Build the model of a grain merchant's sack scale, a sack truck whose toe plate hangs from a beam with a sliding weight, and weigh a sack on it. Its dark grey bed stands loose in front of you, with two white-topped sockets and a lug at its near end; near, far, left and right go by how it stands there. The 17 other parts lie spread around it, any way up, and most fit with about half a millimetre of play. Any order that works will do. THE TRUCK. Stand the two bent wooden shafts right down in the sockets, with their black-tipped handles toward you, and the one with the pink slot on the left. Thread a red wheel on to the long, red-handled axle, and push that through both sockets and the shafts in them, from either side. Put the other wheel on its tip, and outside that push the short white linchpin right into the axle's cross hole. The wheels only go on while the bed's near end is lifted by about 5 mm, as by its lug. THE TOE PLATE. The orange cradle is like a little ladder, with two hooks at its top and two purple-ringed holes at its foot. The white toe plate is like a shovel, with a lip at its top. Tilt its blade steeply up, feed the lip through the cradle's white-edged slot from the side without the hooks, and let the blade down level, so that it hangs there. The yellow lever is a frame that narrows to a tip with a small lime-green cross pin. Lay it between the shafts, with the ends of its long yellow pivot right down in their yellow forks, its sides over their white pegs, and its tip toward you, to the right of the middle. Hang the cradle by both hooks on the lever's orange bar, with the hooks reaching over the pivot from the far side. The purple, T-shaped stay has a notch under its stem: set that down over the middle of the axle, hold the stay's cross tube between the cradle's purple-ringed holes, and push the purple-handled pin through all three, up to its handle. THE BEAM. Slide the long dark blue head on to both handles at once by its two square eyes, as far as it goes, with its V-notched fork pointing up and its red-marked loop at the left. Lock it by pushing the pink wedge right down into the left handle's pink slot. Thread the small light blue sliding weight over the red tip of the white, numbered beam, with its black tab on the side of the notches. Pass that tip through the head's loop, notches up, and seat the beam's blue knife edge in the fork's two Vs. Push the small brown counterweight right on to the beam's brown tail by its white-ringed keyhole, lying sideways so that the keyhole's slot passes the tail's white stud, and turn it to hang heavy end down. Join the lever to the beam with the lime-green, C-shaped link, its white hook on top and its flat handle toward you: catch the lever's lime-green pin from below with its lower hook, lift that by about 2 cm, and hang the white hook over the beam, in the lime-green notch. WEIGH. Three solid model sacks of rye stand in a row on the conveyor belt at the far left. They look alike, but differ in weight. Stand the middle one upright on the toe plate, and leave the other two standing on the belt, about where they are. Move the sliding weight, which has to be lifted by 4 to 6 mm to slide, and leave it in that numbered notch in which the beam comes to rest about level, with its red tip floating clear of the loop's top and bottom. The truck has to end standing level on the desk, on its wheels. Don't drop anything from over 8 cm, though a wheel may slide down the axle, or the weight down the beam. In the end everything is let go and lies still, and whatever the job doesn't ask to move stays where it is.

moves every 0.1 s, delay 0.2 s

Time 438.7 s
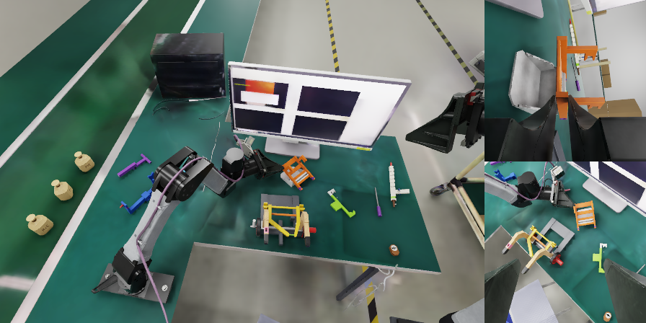C553 R592604347438547562577523560087 L536705392591510540521405476011

L503487494520499515490
L502487495520498515490
L501487496520498515490
L500486496520498515490
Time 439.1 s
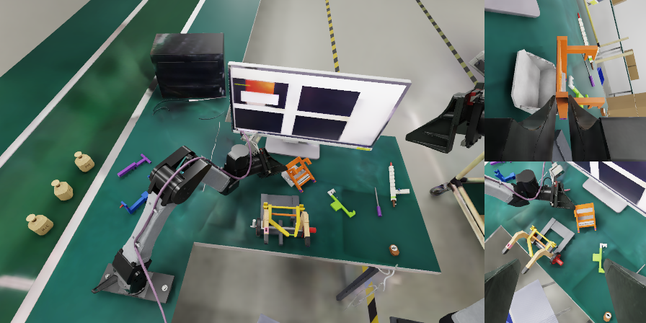C553 R592604347438547562577523560087 L539703390590516540533414460011

L499486497520497515490
L499486497521497515490
L499486496520497515490
L499486496520497516490
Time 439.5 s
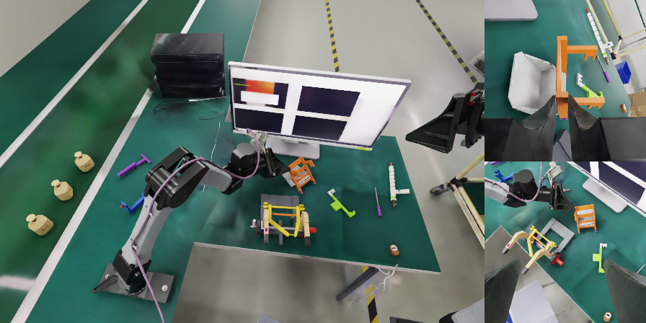C553 R592604347438547562577523560087 L541701388588521542543426448011

L499485496520497516490
L500485496520498515490
L500485496520498515490
L500485496520498515490
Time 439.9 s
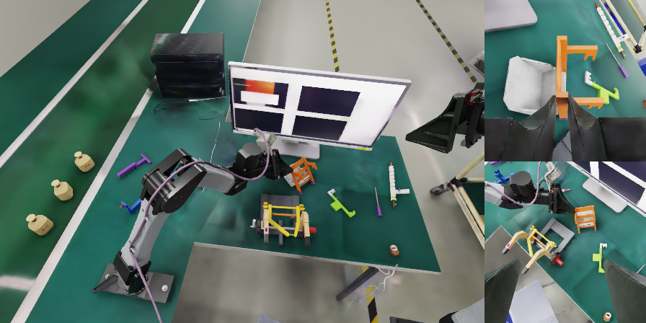C553 R592604347438547562577523560087 L543699385585525546551442437011

L501485496520498515490
L502485496520498516490
L502484496520498516490
L502484497520497516490
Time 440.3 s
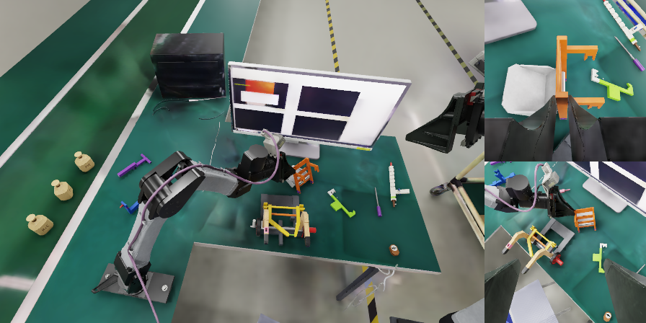C553 R592604347438547562577523560087 L545697383582528550557459429011

L501481497519497515490
L501479498518497515490
L498471501515497511490
L496463503512498507490
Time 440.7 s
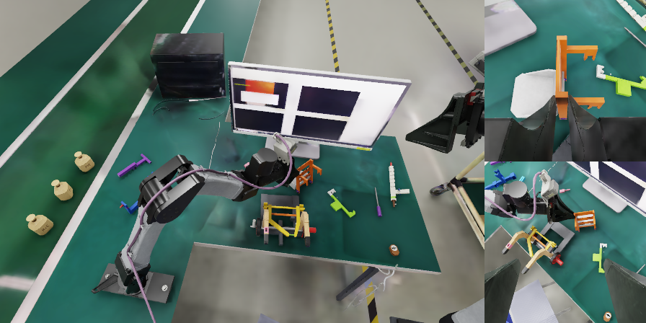C553 R592604347438547562577523560087 L547695380578531554561479424011

L495465505509498503490
L497467505508498500490
L499468504508499498490
L500468503507499498490
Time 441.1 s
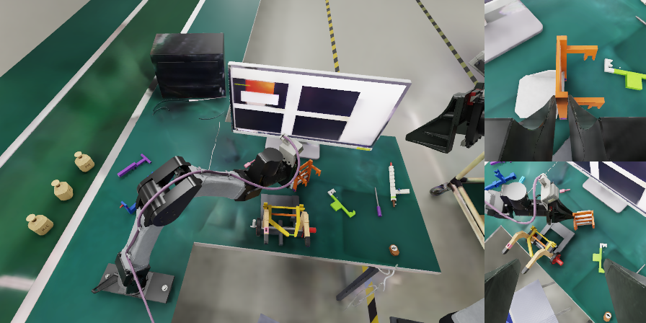C553 R592604347438547562577523560087 L546694380575535556563487423011

L500468503506499497490
L500468502506499497490
L501470502506500496490
L502476501504500497490
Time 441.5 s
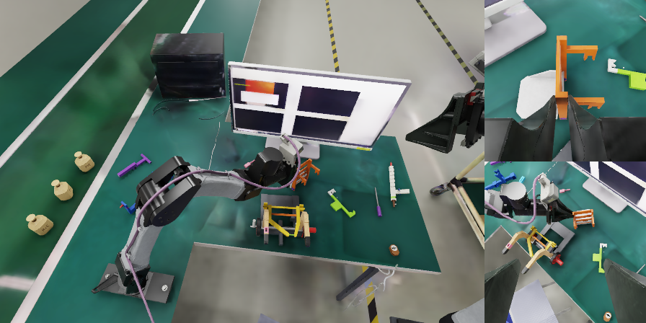C553 R592604347438547562577523560087 L545692381574534558564490424012

L503486500502500498490
L502494499
hold
hold
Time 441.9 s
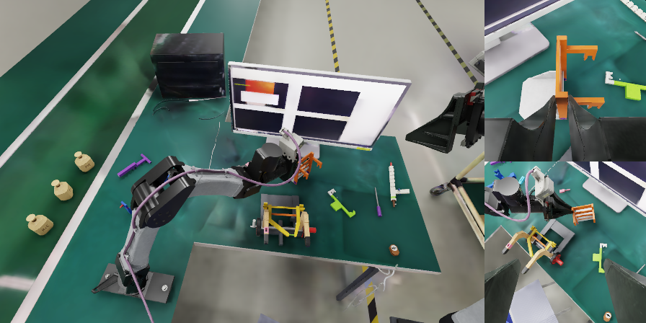C553 R592604347438547562577523560087 L546686381575530559564491424012

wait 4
L491496496500504502490
L483490493500508503490
L473485485501514504490
L467486479502518505490
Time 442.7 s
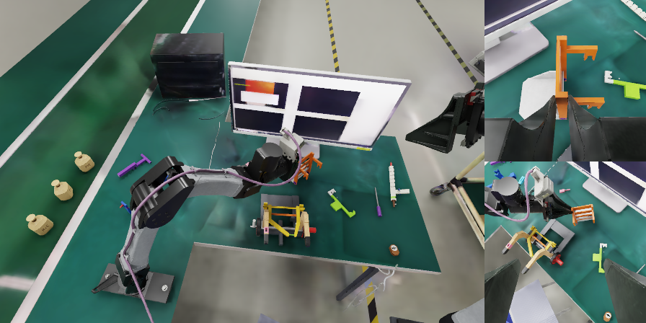C553 R592604347438547562577523560087 L545684380575531558563492422012

L469494479501518505490
L472501474501521506490
L472506468500525506490
L478510473500521505490
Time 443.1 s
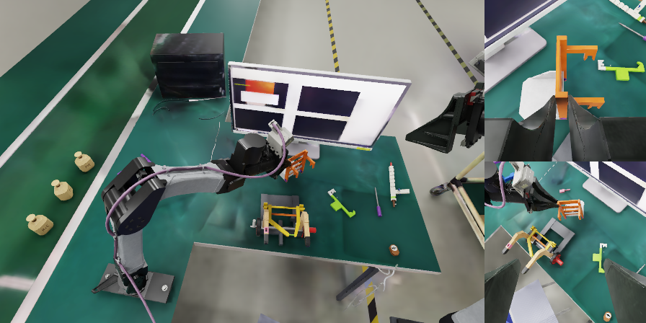C553 R592604347438547562577523560087 L534675376582531547551496414012

L483509474501523503490
L485511472501526503490
L486516474500529503490
L490516477501531501490
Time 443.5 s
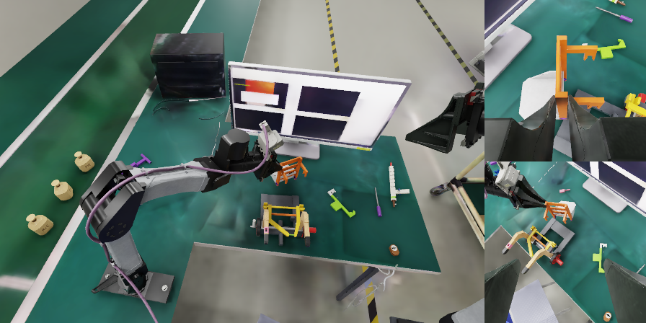C553 R592604347438547562577523560087 L527674370589533531533499406012

L495516477501530499490
L497518476501529498490
L499524472499523499490
L499531471498516500490
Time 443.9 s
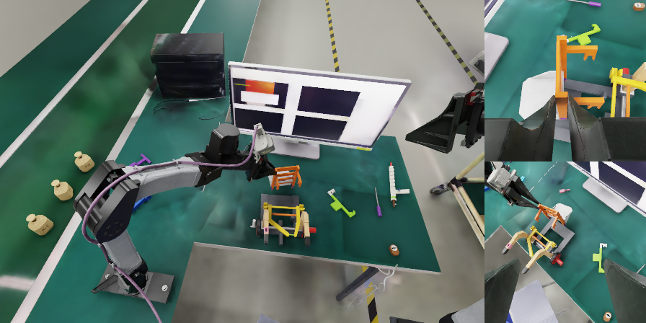C553 R592604347438547562577523560087 L524673366595531509508503400012

L499536472496511501490
L498535477495507503490
L499529479495506503490
L499525482496504502490
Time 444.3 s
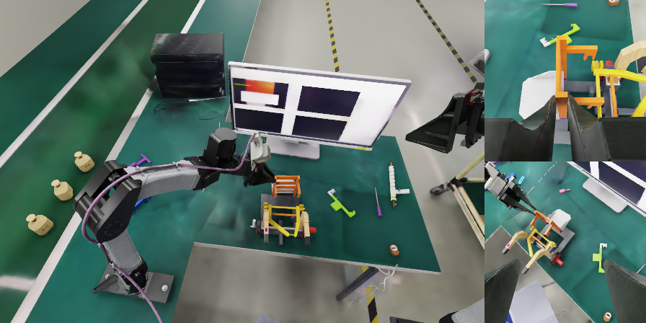C553 R592604347438547562577523560087 L523677361596529500499504400012

L498524484496504502490
L497522485496503502490
L497521486496502502490
L497520486496502502490
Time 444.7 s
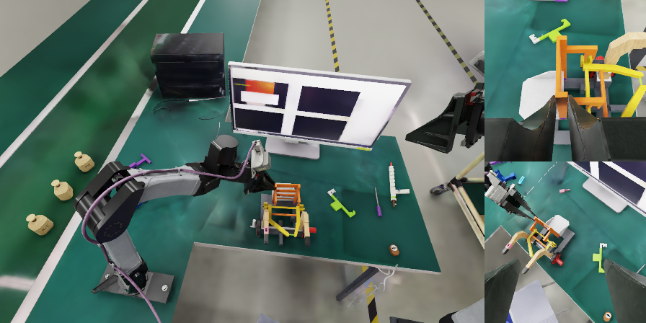C553 R592604347438547562577523560087 L523681357596529497496503400012

L497519487496502502490
L497516490497501502490
L497514492497501502490
L496513494497501502490
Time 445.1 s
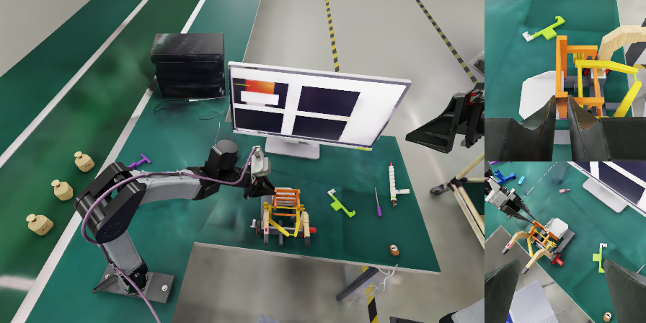C553 R592604347438547562577523560087 L523683355595530496495503400012

L496512495497501501490
L496512495496501501490
L496513495496501502490
L497511495496501502490
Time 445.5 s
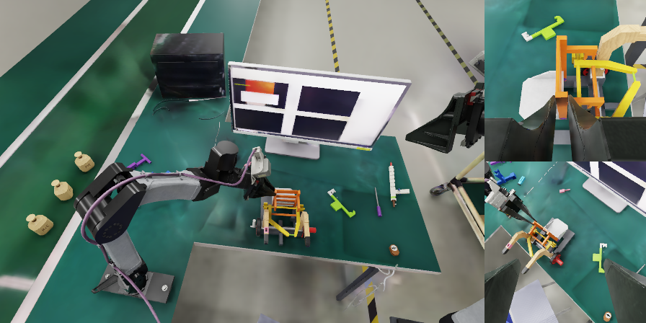C553 R592604347438547562577523560087 L523683354596529496495504400012

L498508497497501501490
L499507497
L499505498
L500503499
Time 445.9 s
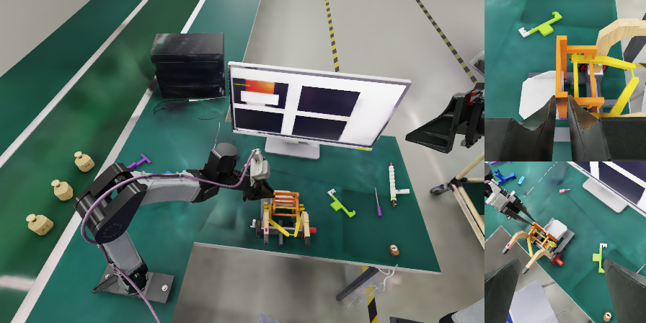C553 R592604347438547562577523560087 L523685353595530495495502400012

L500503500
L500503500
L500503500
L500503500
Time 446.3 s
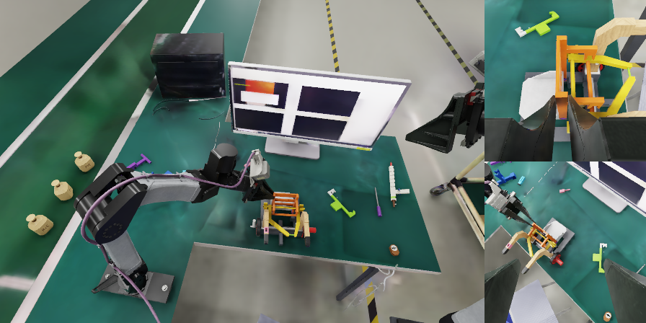C553 R592604347438547562577523560087 L522685353595530494494501400012

L500503500
L500503501
L500503501
L500503500
L501501500
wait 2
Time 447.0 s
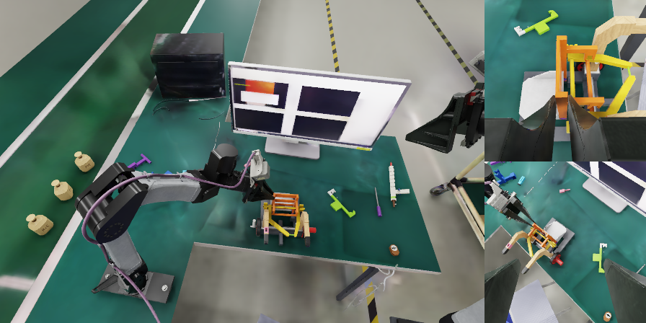C553 R592604347438547562577523560087 L522686353595530494493500400012

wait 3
L500501501
L500503501499500501490
L500505501
L500505501
L500505502499500501490
L500504502
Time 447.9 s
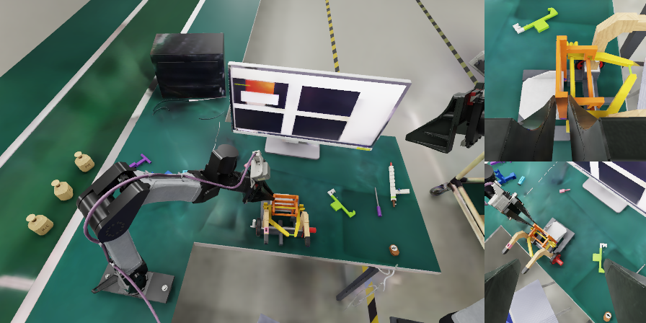C553 R592604347438547562577523560087 L523687353595531493493499400012

L500502502
hold
hold
hold
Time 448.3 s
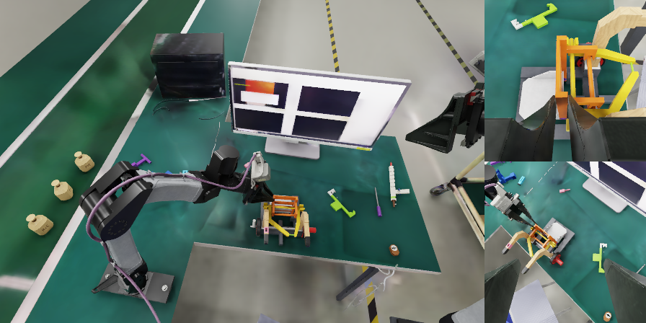C553 R592604347438547562577523560087 L523689353594532493493498400012

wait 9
L501501501499500500490
L501505501
L501505501499500501490
L501502500
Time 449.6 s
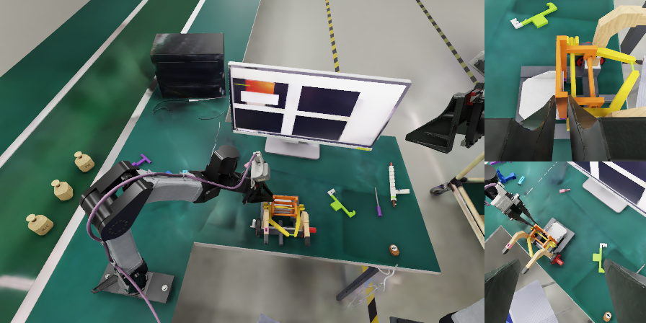C553 R592604347438547562577523560087 L522689353594532493493498400012

hold
hold
hold
L501500500500500501514
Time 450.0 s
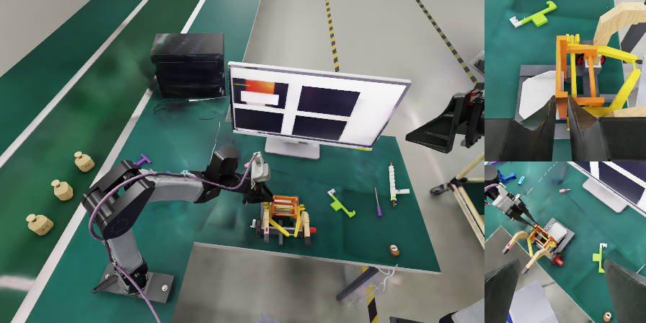C553 R592604347438547562577523560087 L522690353594532493493497400012

L501500500500500500512
L500500500500500500510
L499503499
L499503499
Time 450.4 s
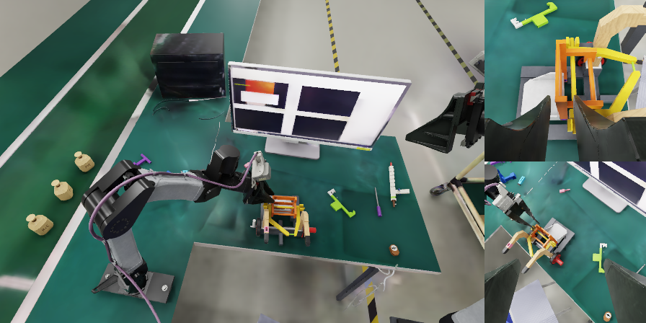C553 R592604347438547562577523560087 L523689353594532493493497400023

L499503499
L491497500
L484491500
L474487509500497502500
L468480517503495502500
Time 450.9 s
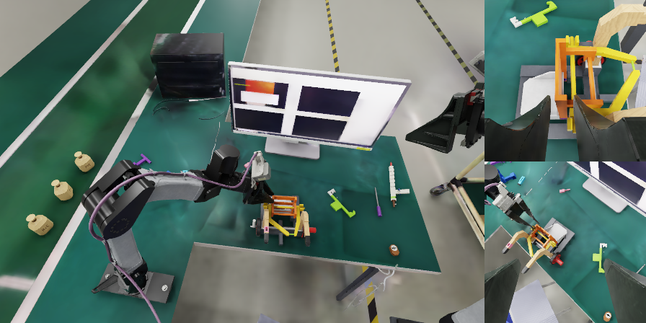C553 R592604347438547562577523560087 L521691354594534492494495400023

L474480516505496500500
L479485523506494501500
L480491528504492504500
L478494536504489506500
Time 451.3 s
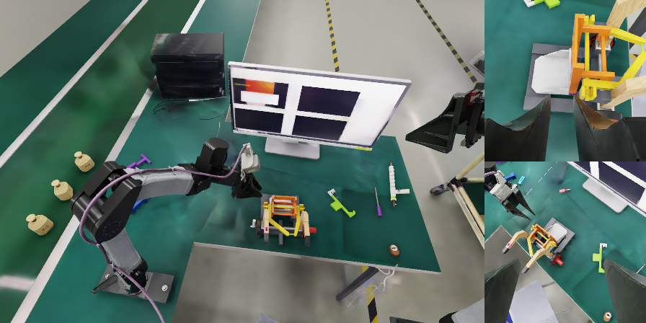C553 R592604347438547562577523560087 L513689358592538497500493400023

L484493531506491504500
L482498531505491506500
L477505532503490509500
L472507539503487510500
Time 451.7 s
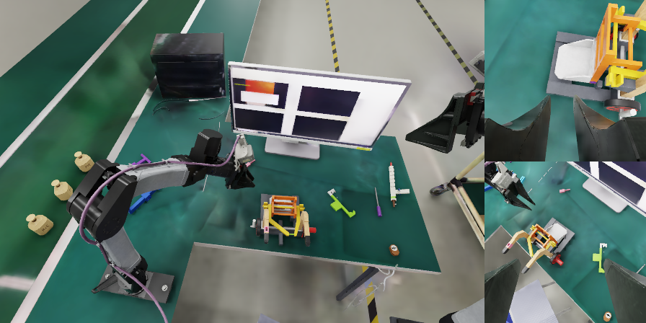C553 R592604347438547562577523560087 L506688367590544506510494401023

L479506531503490508500
L477507529502491508505
L473508529501490509505
L467509534501488511500
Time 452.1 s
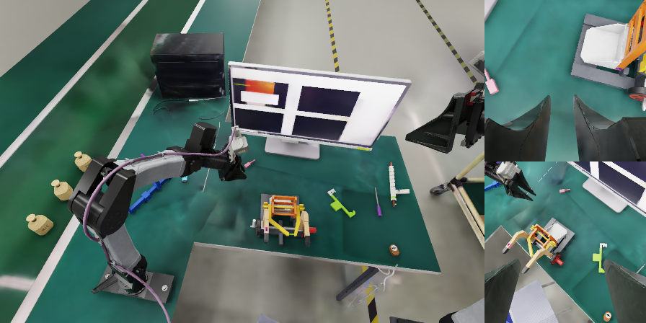C553 R592604347438547562577523560087 L500689375585550514520494402024

L475506526502491509500
L473505525503492509500
L468507524501491510500
L461508528500489512500
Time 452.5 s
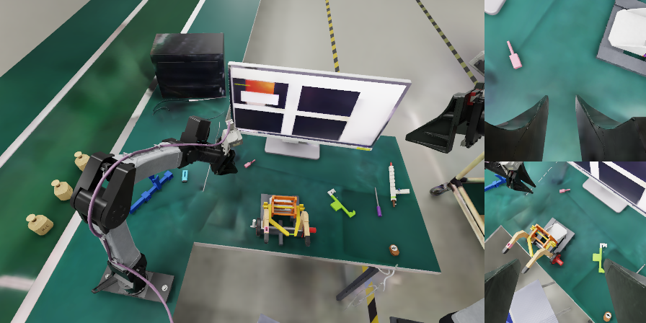C553 R592604347438547562577523560087 L492691383579558521530495405027

L471507523501492510500
L470506521501493510500
L465507519500492511500
L457507522499491512500
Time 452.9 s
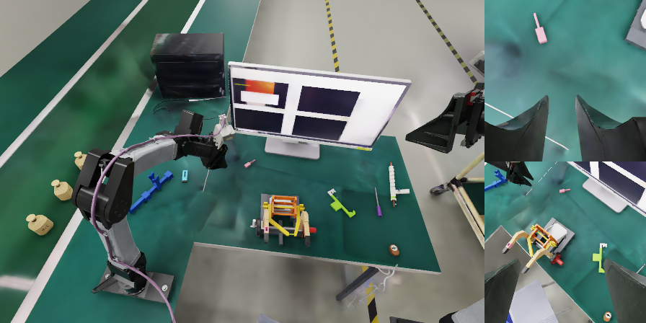C553 R592604347438547562577523560087 L482693390570567527539496408027

L467505518501493510500
L467505516500493510505
L463506513498493511505
L455507515497492512500
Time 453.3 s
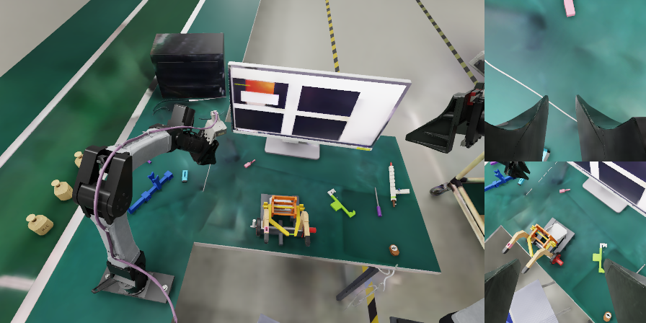C553 R592604347438547562577523560087 L472694394562573530546497411028

L465505513499494510500
L465504511499495511500
L462504509497494511500
L454505510496493513500
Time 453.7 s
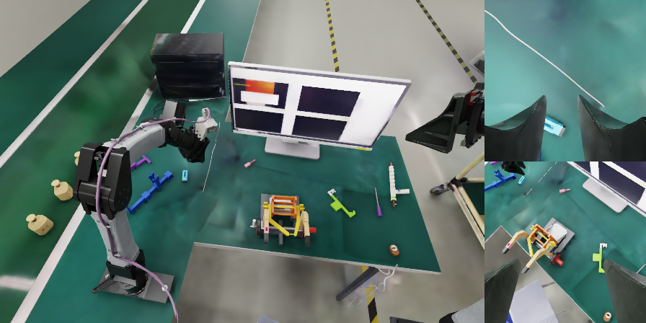C553 R592604347438547562577523560087 L460696397551580530554498416032

L463505509498494510500
L464504508497495511500
L461503506495495511500
L453504508494494513500
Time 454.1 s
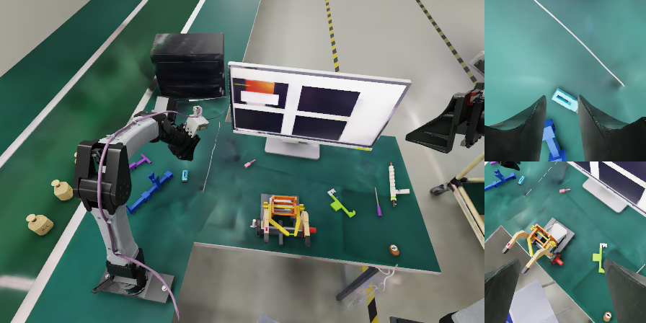C553 R592604347438547562577523560087 L449696399541586529559499420032

L462504507497496510500
L463504507496496511500
L460504506493496511500
L453505508492495513500
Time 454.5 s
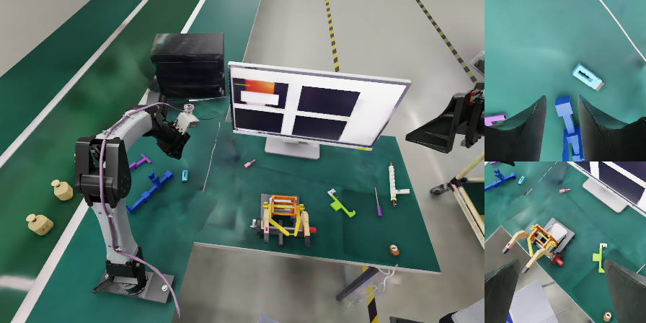C553 R592604347438547562577523560087 L438696401532591525564499423032

L462505507495496510500
L463506508494497511500
L461507509492497511500
L454510512491496512500
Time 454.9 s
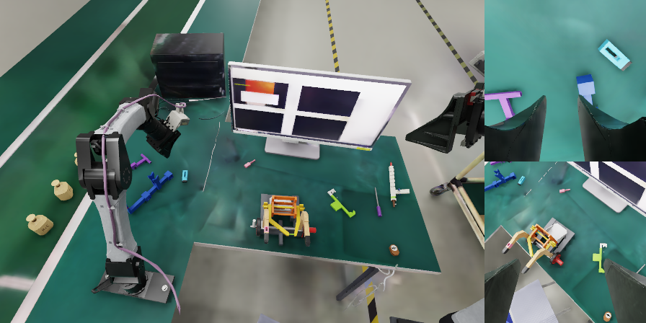C553 R592604347438547562577523560087 L427697403522596518568498427032

L463510508493497510500
L466513509493498510500
L469513509492498510500
L469516510492498510500
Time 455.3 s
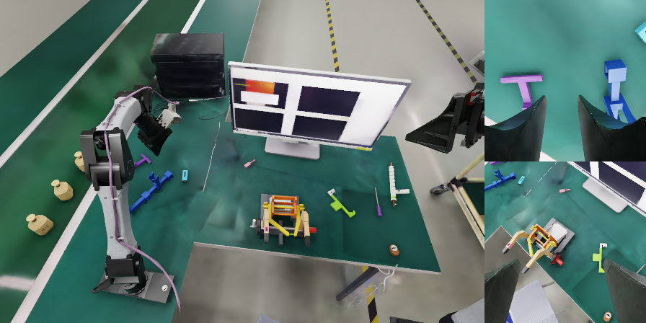C553 R592604347438547562577523560087 L417699407514598511571498430032

L470516507493498509500
L477511504495499508500
L481508502496499507500
L483507500496500506500
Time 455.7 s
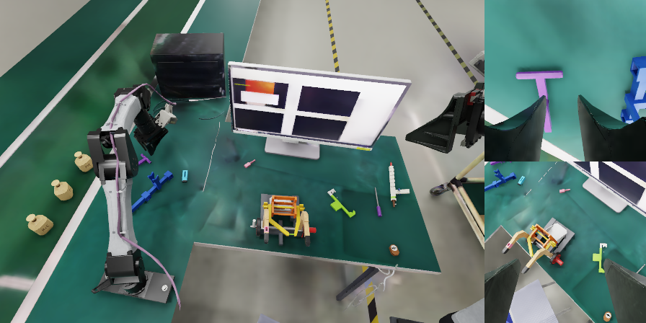C553 R592604347438547562577523560087 L409704411506600504573498432032

L483509499495500505500
L483510498495499505500
L485510498496499505500
L486508498496500505500
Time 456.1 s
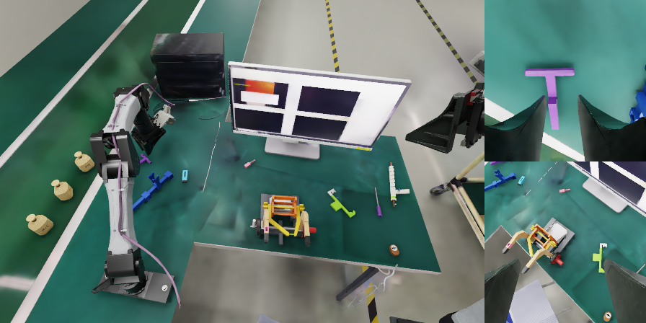C553 R592604347438547562577523560087 L406705412503600501574498433032

L487507497496500505500
L487507498496500504500
L489506497497500504500
L491505497498500503500
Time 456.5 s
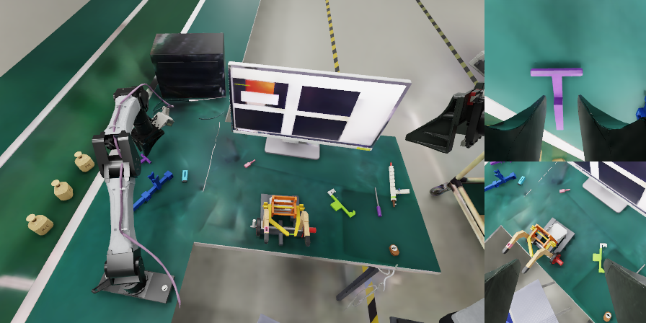C553 R592604347438547562577523560087 L404707413501600499574498433032

L493503496497500503500
L494503496497500502500
L494503497498500502500
L494504497498500502500
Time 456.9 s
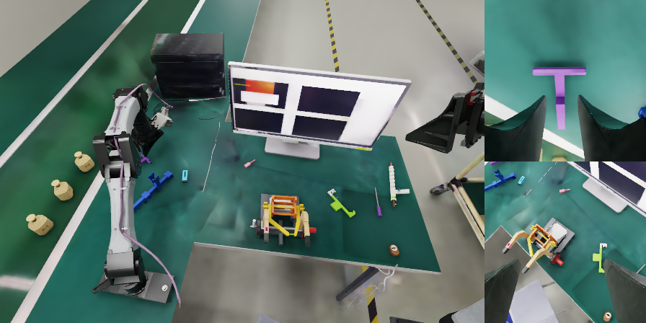C553 R592604347438547562577523560087 L403707413500600498575499433032

L495504496498500502500
L497504496
L499504496
L500503497
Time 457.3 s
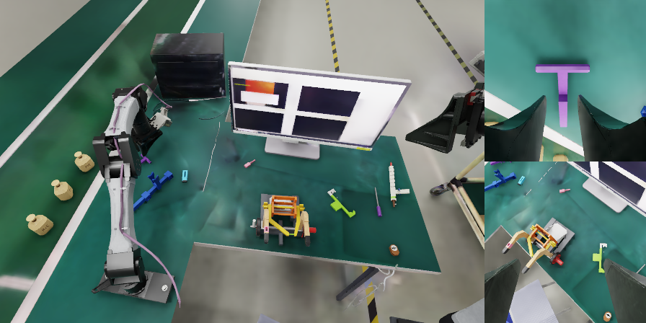C553 R592604347438547562577523560087 L402707412498600497575499434032

L500502498
hold
L500498502
L500498502
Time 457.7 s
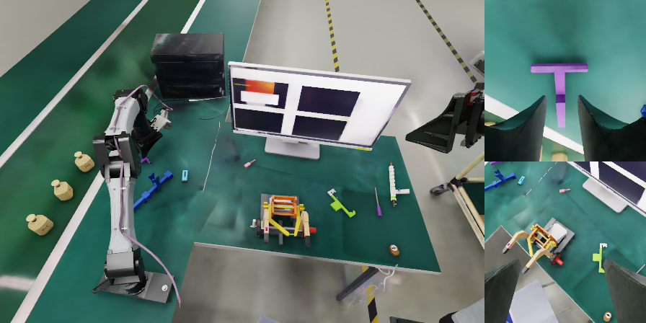C553 R592604347438547562577523560087 L402708411498600495575498433032

L500498502
L500498502
L500498502
L500498502
L500498502
L500498502
L499505501
L497512499
L498511495
L498506492
L498502496
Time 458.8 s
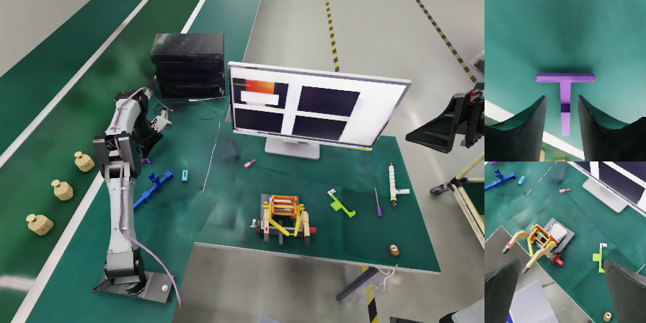C553 R592604347438547562577523560087 L401713412498600495575498434032

L499501495
L499497495
L499493497
L499491497
